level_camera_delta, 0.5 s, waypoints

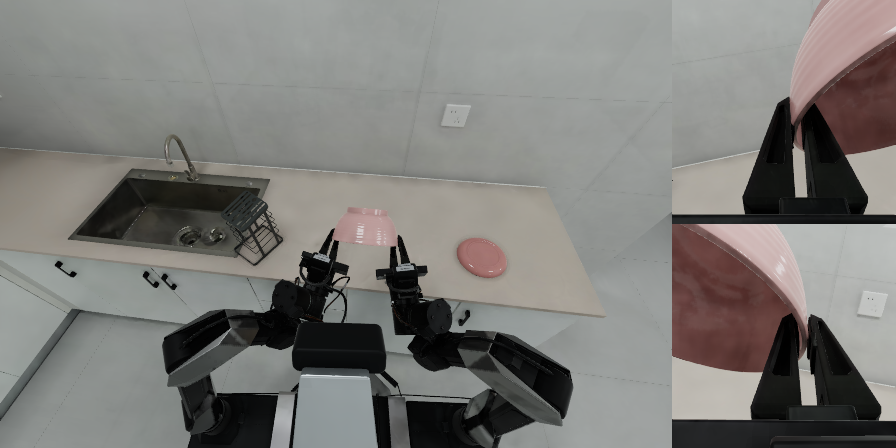R 123 524 392, -5 -35 94, 99 -12 1, 5. L -14 523 413, 32 -35 88, 95 14 -29, 5. Camera 903, -2 76 64, 100 2 0

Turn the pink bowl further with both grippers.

R500505486494500501570 L499499500500500499495
